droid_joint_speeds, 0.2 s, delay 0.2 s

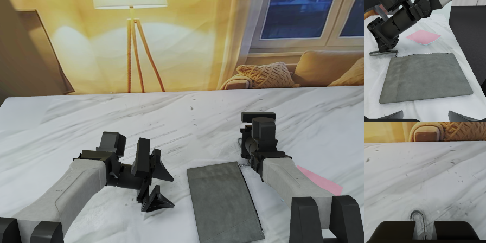R joints 1 142 109 1 3 2, 651 -222 21, 85 -4 -52, -4 -100 0, 1. L joints -6 128 102 -43 66 69, 459 33 77, 4 -93 -38, -100 -3 -2, 74. Camera 102 -7 696, 71 0 -70, -2 -100 -2

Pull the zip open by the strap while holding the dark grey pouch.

[-0.04, -0.03, -0.07, 0.01, 0.00, 0.04, 1.00, -0.01, 0.02, 0.04, -0.01, 0.00, 0.00, 0.00]
